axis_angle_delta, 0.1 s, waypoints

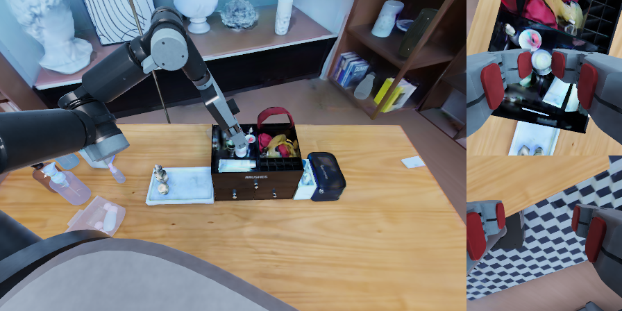R 334 -437 281, -2 -2 -100, -5 -100 2, 104. L 538 241 225, 26 -28 -92, -74 -67 -1, 25. Base. Head 27 52. Camera 73 36 790, 55 28 -79, 45 -89 -1

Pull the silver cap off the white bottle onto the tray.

right position: 0.0 0.0 0.0; rotation: 0.92 -0.34 -0.19 0.2; gripper: 10.4
left position: -0.1 -0.1 2.6; rotation: 0.31 -0.71 -0.63 0.6; gripper: 2.4
base: 0.0 0.0 0.0
head: -0.3 -0.1
